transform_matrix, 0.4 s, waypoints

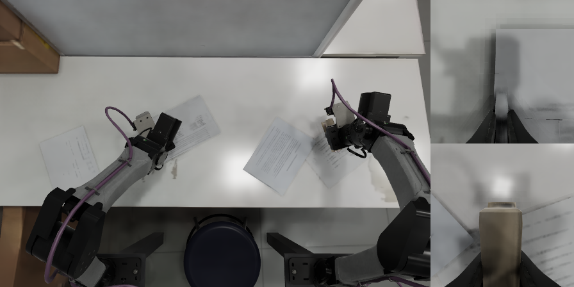R 393 -358 59, 24 7 -97, 28 -96 0, 22. L 378 194 22, 34 25 -91, 49 -87 -6, 8. Camera 203 -3 871, 19 0 -98, 0 -100 0
right matrix: 0.931 0.277 0.238 0.393 0.268 -0.961 0.071 -0.358 0.249 -0.003 -0.969 0.059; gripper: 0.022
left matrix: 0.806 0.486 0.338 0.378 0.421 -0.872 0.249 0.194 0.416 -0.058 -0.907 0.022; gripper: 0.008

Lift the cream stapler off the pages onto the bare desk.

right matrix: 0.923 0.290 0.253 0.421 0.279 -0.957 0.077 -0.422 0.265 0.000 -0.964 0.063; gripper: 0.000
left matrix: 0.846 0.327 0.420 0.441 0.284 -0.945 0.163 0.179 0.451 -0.019 -0.893 0.031; gripper: 0.000
